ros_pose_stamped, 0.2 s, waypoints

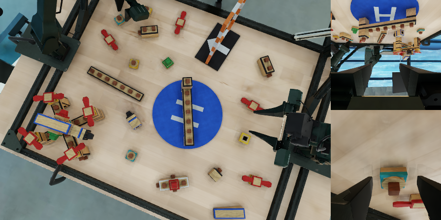R -220 -302 30, 41 -27 -87, 56 83 1, 47. L 22 224 201, 9 -87 -48, 100 10 0, 49. Camera 158 31 766, -14 -7 -99, -38 93 -1
right_pose: {position: {x: -0.2204, y: -0.3024, z: 0.0298}, orientation: {x: 0.282, y: 0.926, z: -0.070, w: 0.241}}
right_gripper: {position: 0.0471}
left_pose: {position: {x: 0.0224, y: 0.2245, z: 0.2006}, orientation: {x: 0.578, y: 0.636, z: -0.343, w: 0.379}}
left_gripper: {position: 0.0493}

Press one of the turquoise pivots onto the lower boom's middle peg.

right_pose: {position: {x: -0.2151, y: -0.3069, z: 0.0175}, orientation: {x: 0.281, y: 0.926, z: -0.069, w: 0.244}}
right_gripper: {position: 0.0201}
left_pose: {position: {x: 0.0224, y: 0.2245, z: 0.2005}, orientation: {x: 0.578, y: 0.636, z: -0.343, w: 0.379}}
left_gripper: {position: 0.0497}
